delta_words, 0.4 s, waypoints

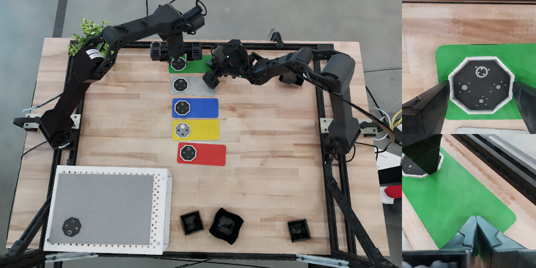R 27 926 514, -64 61 47, 59 0 81, 0. L -89 921 519, 0 100 0, 100 0 1, 55. Camera 938, -1 97 25, 100 1 0

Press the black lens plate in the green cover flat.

R right 1 down 2 near 1 tipnear 1 tipright 1 L left 1 up 2 away 1 tipaway 0 close 55
